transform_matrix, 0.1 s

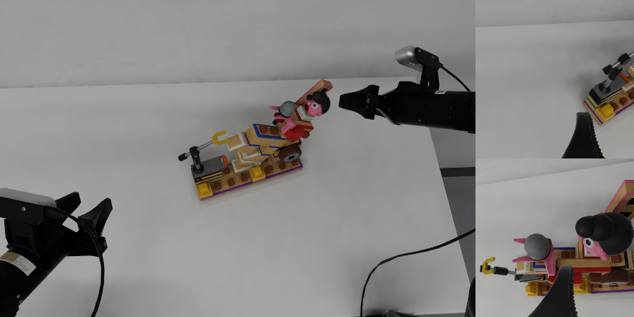R 377 -240 274, 51 60 -62, 21 -78 -58, 72. L 206 213 292, 78 -36 -51, -32 -93 17, 50. Camera 5 1 853, 43 -3 -90, -6 -100 1
right matrix: 0.835 0.214 0.508 0.377 -0.164 -0.783 0.600 -0.240 0.526 -0.584 -0.619 0.274; gripper: 0.072
left matrix: 0.540 -0.315 0.781 0.206 -0.026 -0.933 -0.359 0.213 0.841 0.174 -0.512 0.292; gripper: 0.050

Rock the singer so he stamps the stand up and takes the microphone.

done
